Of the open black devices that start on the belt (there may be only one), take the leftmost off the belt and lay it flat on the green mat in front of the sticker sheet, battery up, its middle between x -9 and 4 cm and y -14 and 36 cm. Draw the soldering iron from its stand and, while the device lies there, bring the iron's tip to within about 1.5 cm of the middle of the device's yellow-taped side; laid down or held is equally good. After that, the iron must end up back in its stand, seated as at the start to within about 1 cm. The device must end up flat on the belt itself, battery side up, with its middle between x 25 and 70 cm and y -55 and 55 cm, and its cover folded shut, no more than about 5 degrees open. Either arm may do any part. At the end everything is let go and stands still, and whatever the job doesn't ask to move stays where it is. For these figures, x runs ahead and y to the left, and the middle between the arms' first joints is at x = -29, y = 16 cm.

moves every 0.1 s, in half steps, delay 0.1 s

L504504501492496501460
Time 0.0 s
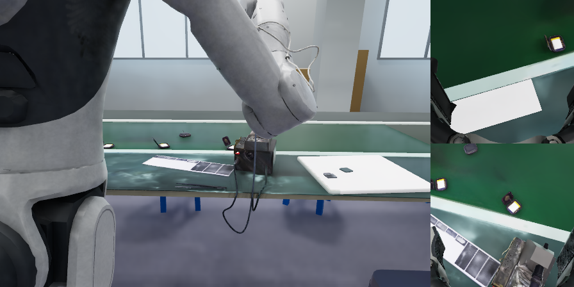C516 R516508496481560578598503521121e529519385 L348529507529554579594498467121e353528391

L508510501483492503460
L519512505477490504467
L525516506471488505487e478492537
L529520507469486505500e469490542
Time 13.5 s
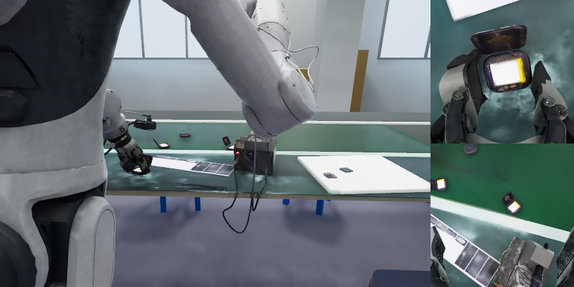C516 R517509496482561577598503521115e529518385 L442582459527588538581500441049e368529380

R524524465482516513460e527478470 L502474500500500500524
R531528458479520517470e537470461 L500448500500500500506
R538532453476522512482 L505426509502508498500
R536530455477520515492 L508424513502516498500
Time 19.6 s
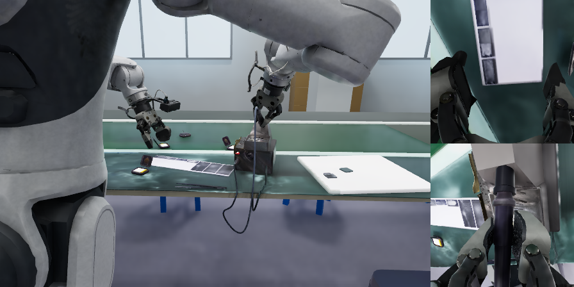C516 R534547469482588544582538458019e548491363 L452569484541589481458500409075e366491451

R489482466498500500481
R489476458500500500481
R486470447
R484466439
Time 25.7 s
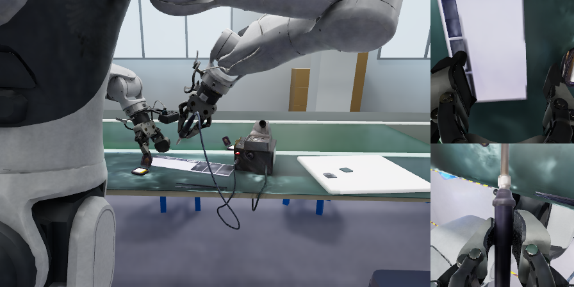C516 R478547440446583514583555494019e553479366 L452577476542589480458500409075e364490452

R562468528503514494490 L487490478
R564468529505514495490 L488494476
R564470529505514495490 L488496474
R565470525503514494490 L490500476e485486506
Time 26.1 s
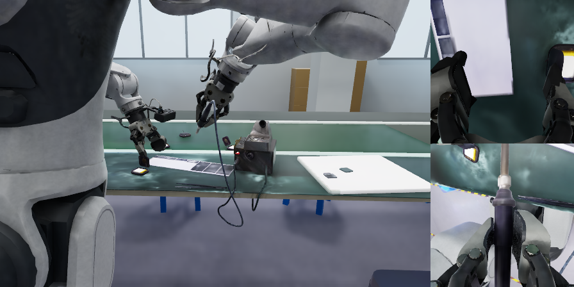C516 R490541445451585520585552488019e550482360 L449575472541589481457500410075e359488453

R567470525503516492490 L492504476e489484506
R567470525505516493490 L489504480
R568476517506518491490 L491508482
R573480510506520489490 L493512483
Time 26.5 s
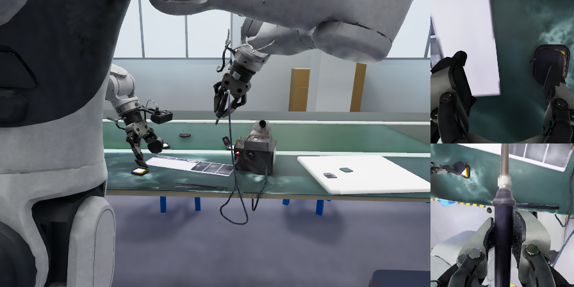C516 R503535449458586527585548480019e548483356 L448575469541589481457500410075e356486453

R568482505506520491490 L495514483
R563490496506522491490 L496514485
R557498487504522490490 L498512489
R543502483503520492490 L497512491e502494502
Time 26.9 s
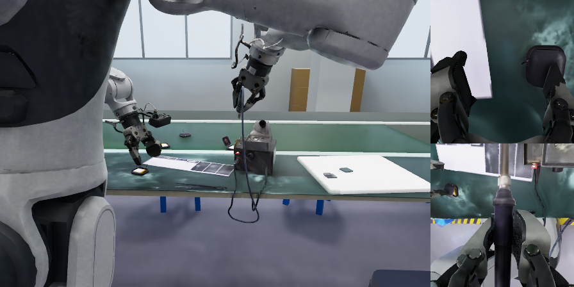C516 R517533450469588536585543470019e545485350 L447578466541589481457500410075e355487453

R528500488503514494490e488490472 L497508493e503492505
R521504495503510496490e495484483 L499506496
R520508499501508496490 L500504498
R520508499501508496490 L500504498
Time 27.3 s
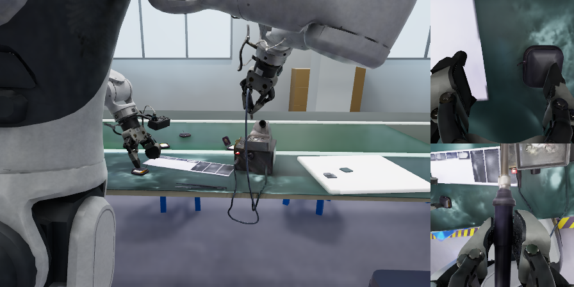C516 R523534448476588540584540463019e542484345 L446579466541589480457500410075e355486453

R518506501503508496490 L500506498
R514506500503506496490 L501504496
R510506500 L500504498
R508506499500504498490 L500504498
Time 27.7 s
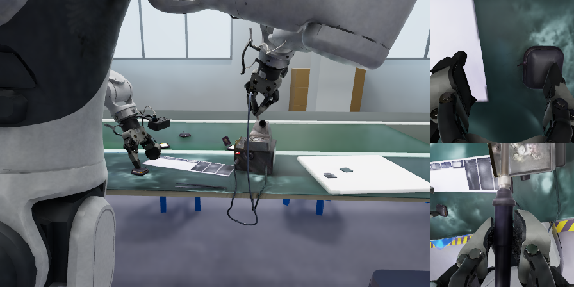C516 R526535449480588543583538460019e541484343 L446580465541589481457500410075e356486453

R512504500 L500504498e505490505
R510504500500504498490 L501504496e505490505
R506504499
R502502498
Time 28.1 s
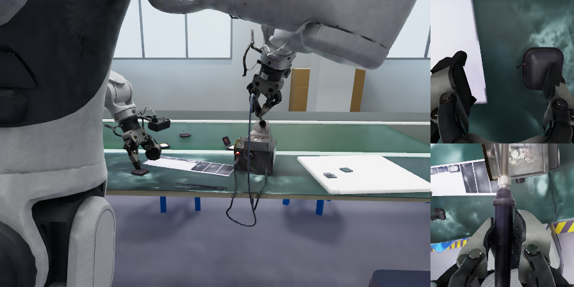C516 R528536449482588543583537458019e541485343 L446580465541589480457500410075e356485453

hold
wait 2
R502506512
R506512527 L498502500500498500500
R509520542 L495492493
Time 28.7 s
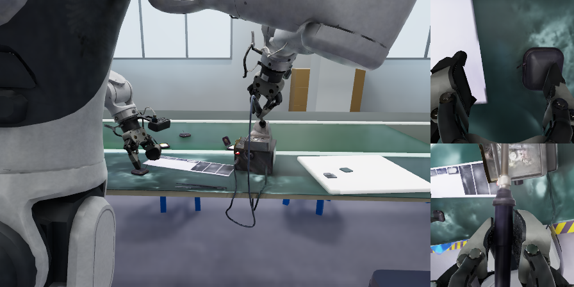C516 R529537450483588544582537457018e542484344 L446580465541589481457500410075e356485453

R512524551 L494482487
R512524551 L492484474
R512522549 L491492468
R511520542 L489500468
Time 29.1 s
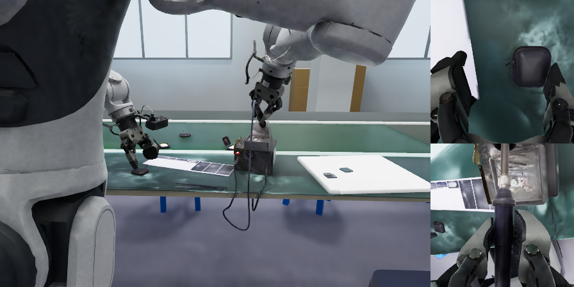C516 R531542459482588544582538457018e547483353 L445578462541589481458500409075e353484453

R508516536 L490504474
R506512527 L493504481
R503506517 L496502487
R504504515 L499504494
